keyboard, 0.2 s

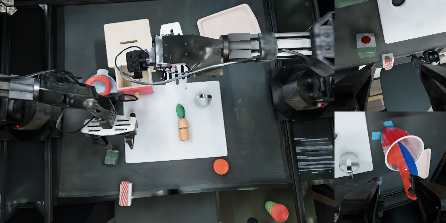R 42 520 210, 20 93 30, -11 -28 95, 44. L -146 612 -31, 15 84 -52, 99 -15 4, 60. Camera 706, 0 99 13, 100 0 0

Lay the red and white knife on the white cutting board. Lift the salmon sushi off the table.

R> d13 r9 w14 k4 q8 l6 L> d3 f13 s49 k2 e2 j4
